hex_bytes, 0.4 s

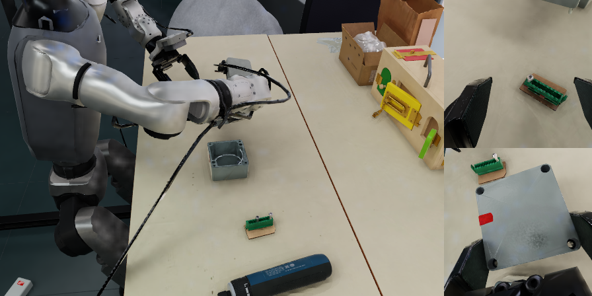R 6 505 712, -29 71 64, 92 2 40, 75. L -85 512 845, 61 57 -55, -67 -1 -75, 70. Camera 580, 0 65 76, 100 -1 0

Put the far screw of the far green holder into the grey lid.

8008008008008008003F97A980A8D67F87F27FBC84
